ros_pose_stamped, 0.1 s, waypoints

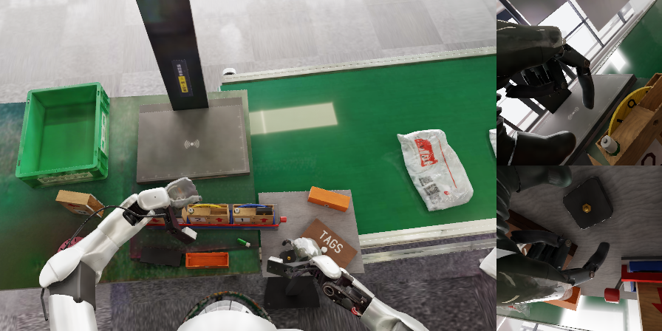R 313 -172 52, -12 30 -94, 96 26 -4, 73, tips 23 100 125, 22 185 122, 2 108 56, -15 114 66, -36 110 60. L 474 159 185, 22 6 -97, -35 93 -2, 24, tips 21 -115 121, 23 -148 125, 2 -109 60, -15 -115 69, -37 -114 64. Camera 73 -34 1300, 43 -1 -90, -3 -100 -1
right_pose: {position: {x: 0.3134, y: -0.1725, z: 0.0525}, orientation: {x: -0.602, y: -0.781, z: -0.083, w: 0.144}}
right_gripper: {position: 0.0727}
right_thumb: {thumb_x: 0.0225, thumb_y: 0.1000, thumb_z: 0.1253}
right_index: {index_x: 0.0219, index_y: 0.1845, index_z: 0.1217}
right_middle: {middle_x: 0.0018, middle_y: 0.1076, middle_z: 0.0562}
right_ring: {ring_x: -0.0149, ring_y: 0.1143, ring_z: 0.0656}
right_little: {little_x: -0.0360, little_y: 0.1099, little_z: 0.0604}
left_pose: {position: {x: 0.4744, y: 0.1588, z: 0.1851}, orientation: {x: -0.180, y: 0.977, z: 0.011, w: 0.115}}
left_gripper: {position: 0.0242}
left_thumb: {thumb_x: 0.0208, thumb_y: -0.1148, thumb_z: 0.1212}
left_index: {index_x: 0.0227, index_y: -0.1479, index_z: 0.1248}
left_middle: {middle_x: 0.0017, middle_y: -0.1091, middle_z: 0.0602}
left_ring: {ring_x: -0.0148, ring_y: -0.1149, ring_z: 0.0687}
left_little: {little_x: -0.0369, little_y: -0.1143, little_z: 0.0644}

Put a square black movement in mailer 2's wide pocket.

right_pose: {position: {x: 0.3163, y: -0.1829, z: 0.0526}, orientation: {x: -0.604, y: -0.786, z: -0.080, w: 0.107}}
right_gripper: {position: 0.0741}
right_thumb: {thumb_x: 0.0225, thumb_y: 0.1006, thumb_z: 0.1251}
right_index: {index_x: 0.0219, index_y: 0.1838, index_z: 0.1219}
left_pose: {position: {x: 0.4750, y: 0.1594, z: 0.1850}, orientation: {x: -0.181, y: 0.977, z: 0.011, w: 0.115}}
left_gripper: {position: 0.0284}
left_thumb: {thumb_x: 0.0208, thumb_y: -0.1152, thumb_z: 0.1209}
left_index: {index_x: 0.0227, index_y: -0.1467, index_z: 0.1244}
